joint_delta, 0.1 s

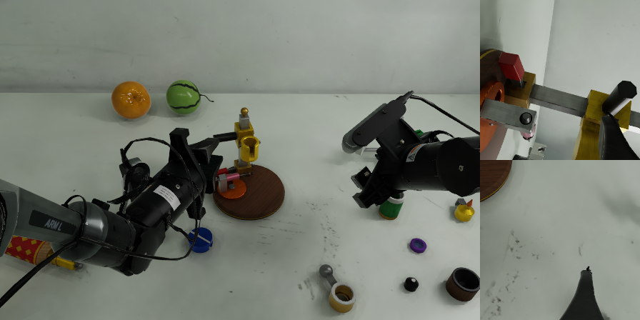R joints 13 107 -62 2 5 -32, 468 -186 96, 69 17 -71, 54 -77 35, 48. L joints -25 122 -58 1 -53 -102, 496 62 109, 89 -43 -13, 21 13 97, 25. Camera 18 28 527, 74 -2 -67, -1 -100 1

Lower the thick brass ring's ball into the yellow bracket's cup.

R458469594247378722505 L500500500500500500499
